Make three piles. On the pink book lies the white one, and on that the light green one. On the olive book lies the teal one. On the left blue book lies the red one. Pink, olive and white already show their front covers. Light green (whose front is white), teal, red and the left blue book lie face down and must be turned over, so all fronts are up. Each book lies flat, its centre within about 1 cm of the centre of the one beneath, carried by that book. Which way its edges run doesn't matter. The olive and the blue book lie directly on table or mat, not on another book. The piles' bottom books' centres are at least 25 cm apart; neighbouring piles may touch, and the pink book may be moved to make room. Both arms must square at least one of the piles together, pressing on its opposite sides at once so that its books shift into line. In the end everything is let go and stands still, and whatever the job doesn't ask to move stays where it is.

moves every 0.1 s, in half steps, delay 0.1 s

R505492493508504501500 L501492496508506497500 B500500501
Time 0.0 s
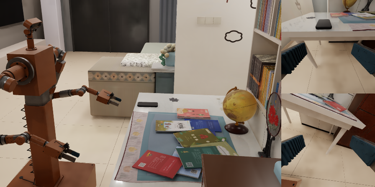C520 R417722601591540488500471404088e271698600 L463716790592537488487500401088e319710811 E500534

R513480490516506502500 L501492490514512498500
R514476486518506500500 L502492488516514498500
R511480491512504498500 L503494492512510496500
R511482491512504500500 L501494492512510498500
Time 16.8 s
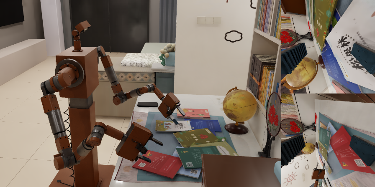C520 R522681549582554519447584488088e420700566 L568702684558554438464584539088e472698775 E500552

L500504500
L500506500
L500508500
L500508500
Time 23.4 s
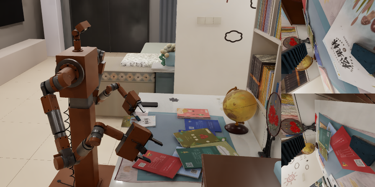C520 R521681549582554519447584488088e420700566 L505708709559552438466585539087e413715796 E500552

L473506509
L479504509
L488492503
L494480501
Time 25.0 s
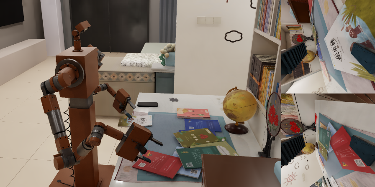C520 R521681549582554519447584488088e420700566 L490705717566543438470590531088e382707803 E500552

L474506515496496497500
L474504515496496497500
L474504515496496497500
L483504510
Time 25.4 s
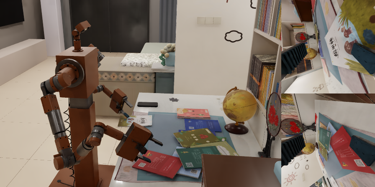C520 R521681549582554519447584488088e420700566 L485705721570538439473593527088e370700807 E500552

L481504510498496498494
L480500515495496495494
L476504515495496495500e458462521
L476506515496496497500
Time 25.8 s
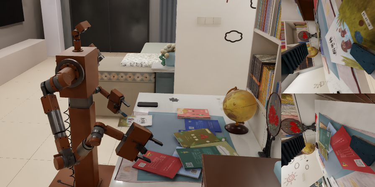C520 R521681549582554519447584488088e420700566 L481705723573533440476594523083e361693809 E500552

L474504515496496497500
L476502517495496495500
L478504515496496497500
L483504510498496498500
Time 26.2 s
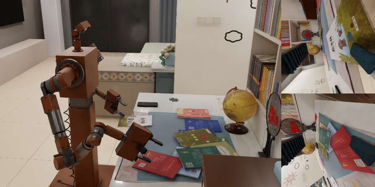C520 R521681549582554519447584488088e420700566 L476705727575528441480596519083e352685811 E500552

L485502510498496498500
L483502512496498497500
L485504510496498497500
L487502510
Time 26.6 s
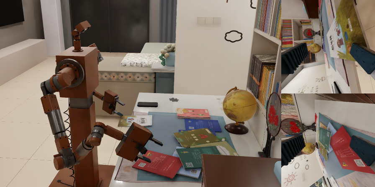C520 R521681549582554519447584488088e420700566 L472705729577524441482597516083e346679810 E500552

L487500510498498498500
L489500507
L491504505498498498500
L491500505
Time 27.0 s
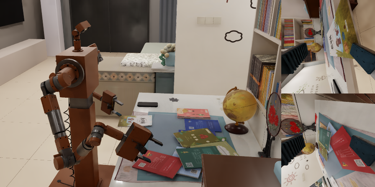C520 R521681549582554519447584488088e420700566 L470705730578522442483598514083e343675809 E500552

L491502507500498498500
L495500505
L495502505498498500500
L495500505
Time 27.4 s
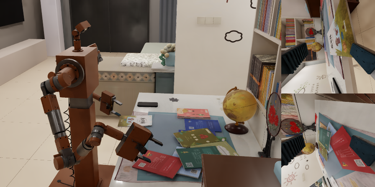C520 R521681549582554519447584488088e420700566 L468706731579520443485598513083e340672808 E500552

L493500505500498498500
L493500505
L495502505498498500500
L495500505
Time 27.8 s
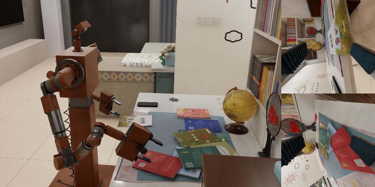C520 R521681549582554519447584488088e420700566 L467706732580519443485598512083e338669806 E500552

L493500505498498498500
L493500505
L495500505
hold
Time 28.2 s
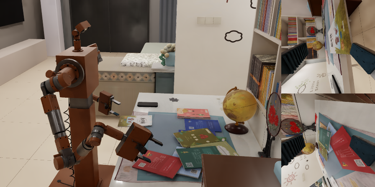C520 R521681549582554519447584488088e420700566 L465706733581518444486598510083e337667805 E500552

Le497496488
Le497498488
hold
hold
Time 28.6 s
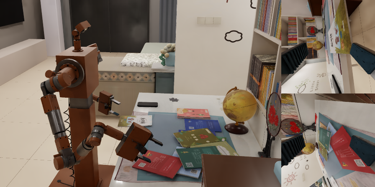C520 R521681549582554519447584488088e420700566 L465706734581517444486598510083e336667804 E500552

hold
hold
hold
hold
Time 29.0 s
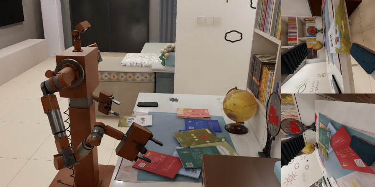C520 R521681549582554519447584488088e420700566 L465706734581517444486598511083e336667804 E500552

hold
L498512496500498498500
L497524492
L497528494
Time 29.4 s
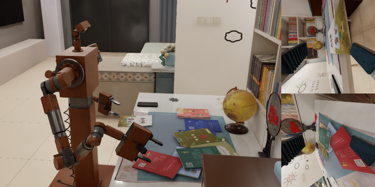C520 R521681549582554519447584488088e420700565 L465707733581517445487599510083e336667802 E500552

L497526494500498500500
L499522494
L507518489500498498500
L514516486
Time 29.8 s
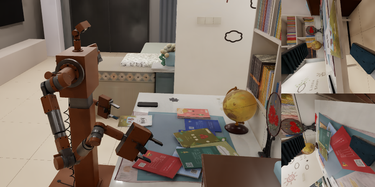C520 R521681549582554519447584488088e420700565 L464713731582517445487599510083e336668798 E500552

L515514488
L517506488
L522504485
L521502487
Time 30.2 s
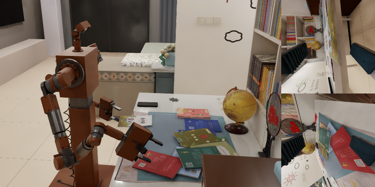C520 R521681549582554519447584488088e420700565 L468715729583516446487599510083e338672795 E500552

L521502487
L522504485
L523502487
L511488495
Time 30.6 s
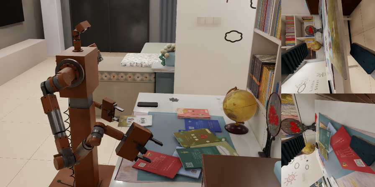C520 R521681549582554519447584488088e420700565 L472716726583516446487599510083e342677793 E500552

L502476500
L498472500
L498472500
L498472500
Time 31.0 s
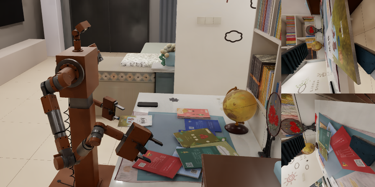C520 R521681549582554519447584488088e420700565 L473712725583516446488599510083e342677794 E500552

L498474500
L498486502498500500460
L500496500498500500460
L500500500500500500460
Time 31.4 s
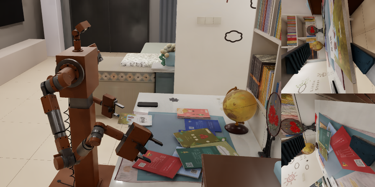C520 R521681549582554519447584488088e420700565 L473708725583516446487599510067e341676795 E500552

L500500500500500500460
L500500500500500500460
L500498500500500500465
L500500500500500500477
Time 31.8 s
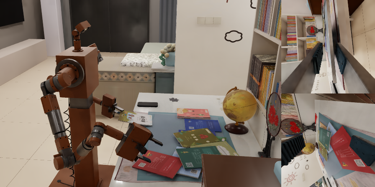C520 R521681549582554519447584488088e420700565 L473708725583516446487599509018e341676795 E500552

L500500500500500500489
hold
hold
hold
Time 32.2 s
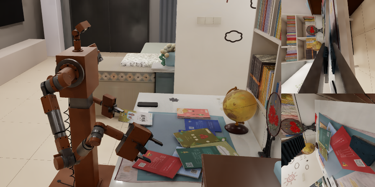C520 R521681549582554519447584488088e420700565 L473708725582516446487599509005e341676795 E500552

L500488500
L500474500
L500472500
L500472500
L500476500
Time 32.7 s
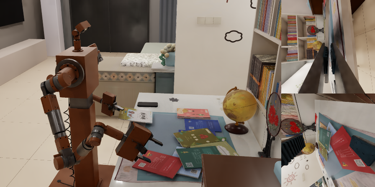C520 R521681549582554519447584488088e420700565 L473703725583516446487599509005e341675796 E500552

L500488500
hold
hold
hold
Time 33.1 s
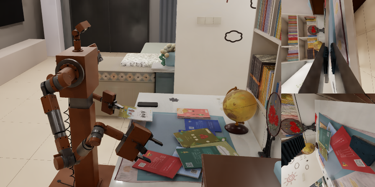C520 R521681549582554519447584488088e420700566 L473701725583516446487599509005e341675797 E500552

L502500500e502502500
L514500500498500500496e515518510
L532498500492502501496e537542524
L546494500490506501496e560562541
L561490500490508501496e581574552
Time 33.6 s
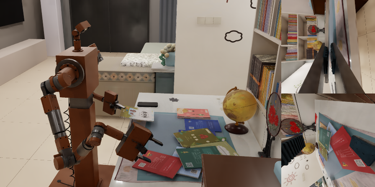C520 R522681549582554519447584488088e420700566 L477701725582515444485599505005e346681801 E500552

L572486499488508503496e602580558
L585478501490508503496e625582563
L591472503492510501496e646574568
L599464506494510501496e664562572
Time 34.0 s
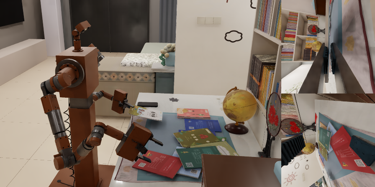C520 R522681549582554519447584488088e421700566 L493699726578514439481598499005e370697813 E500552

L604458511497510504496e678546572
L607448515499508504496e686524571
L605440521502504504496e686502569
L600434528506502503496e680480566
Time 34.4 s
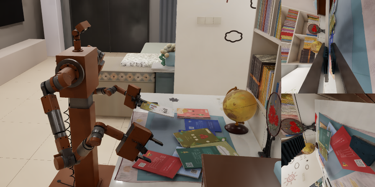C520 R522681549582554519447584488088e421700566 L515691729573516434476597497005e406704829 E500552

L597426534508500501496e669458563
L590426541508496503496e651444560
L582420546508492501496e634432554
L570422546508490499496e611428547
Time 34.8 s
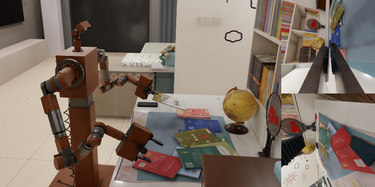C520 R522681549582554519447584488088e421700566 L535676737574523436472596502005e440696841 E500552

L556432543508492499496e588432539
L543442539506492499496e565440532
L530454530506492499496e545454523
L516472518e526474511
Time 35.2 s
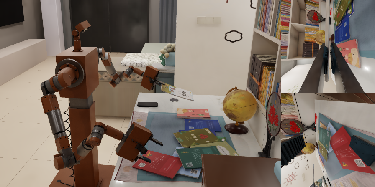C520 R521681549582554519447584488088e420700566 L546663745577527442471596505005e457683849 E500552

L507488507e507490505
hold
hold
hold
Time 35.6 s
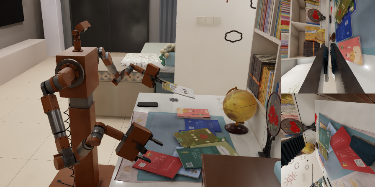C520 R521681549582554519447584488088e420700566 L547661746578527443471596505005e460680850 E500552

hold
L510508499e502502498
L531532494500502502496e504498499
L560560494503502506496e510490503
L581582506503502506496e515486504
L593590520501500506496e513484506
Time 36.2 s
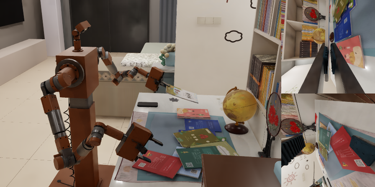C520 R522681549582554519447584488088e420700566 L556670745576529442469595506005e462679851 E500552

L597590536499498506496e515484504
L589578547497496506496e513486504
L571558548499496504496e510488503
L542532533e506492503
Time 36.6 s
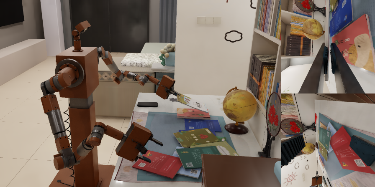C520 R521681549582554519447584488088e420700566 L575688753575531442464593504005e464676852 E500552

L516512512e502496502
hold
hold
hold
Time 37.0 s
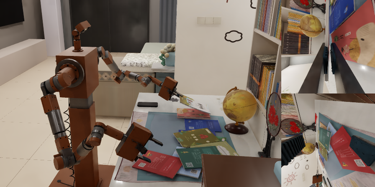C520 R521681549582554519447584488088e420700566 L579690756576531443464593504005e465676852 E500552

hold
L500510500
L502522498
L502520498
L501520496498498500496
L501524496
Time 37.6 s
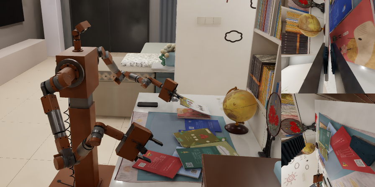C520 R521681549582554519447584488088e420700566 L579694755576531443465593504005e464677851 E500552

L501516496
L496512501504502499517
L492512503510504499517
L492512503510504499528
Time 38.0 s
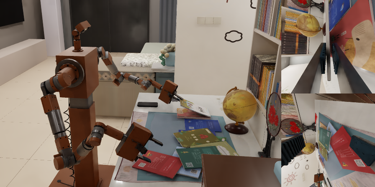C520 R521681549582554519447584488088e420700566 L579697755576531443465594505016e463679849 E500552

L494510501510504497518
L494510501510502497525
L494510501510502499516
L496510499510504499524
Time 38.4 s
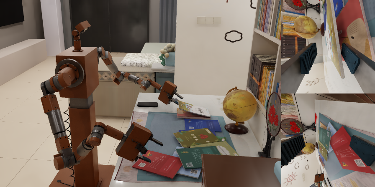C520 R521681549582554519447584488088e420700566 L578699755575534443467593513051e464678851 E500552

L496512497510504499517
L496512497510504499525
L498512496510504497517
L492508503506502499508
